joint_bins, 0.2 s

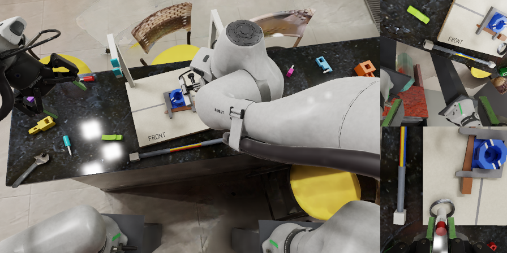R joints 61 -4 -30 -142 3 143 -80, 416 -46 163, 3 9 -100, 94 34 6, 14. L joints 29 -32 -10 -142 -25 95 -13, 333 313 322, -10 -41 -91, 67 -70 24, 85. Camera 75 5 917, 32 2 -95, 4 -100 -1

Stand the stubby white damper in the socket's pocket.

130 142 132 145 133 122 133 0 128 128 128 129 128 127 127 253
